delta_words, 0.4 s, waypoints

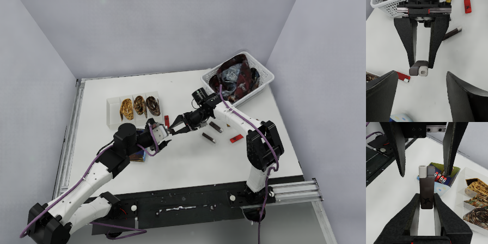R -52 798 402, -76 61 -22, -46 -28 84, 22. L -82 758 369, 80 27 54, 48 27 -84, 66. Camera 987, -1 87 48, 100 2 0

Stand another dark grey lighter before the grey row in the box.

R right 2 down 2 near 2 tipaway 1 ccw 1 close 10 L right 2 up 9 tipaway 1 close 1
